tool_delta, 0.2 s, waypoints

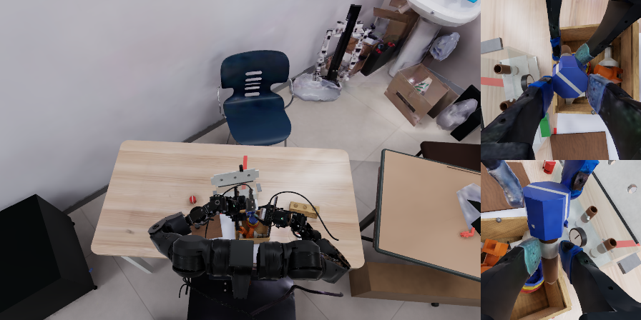R 67 1174 431, -82 44 36, 23 -33 91, 16. L 40 1139 424, 58 79 19, 5 20 -98, 29. Camera 1324, 1 86 50, 100 -1 0

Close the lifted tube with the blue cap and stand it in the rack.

R504500501501502500486 L500502500499499501486
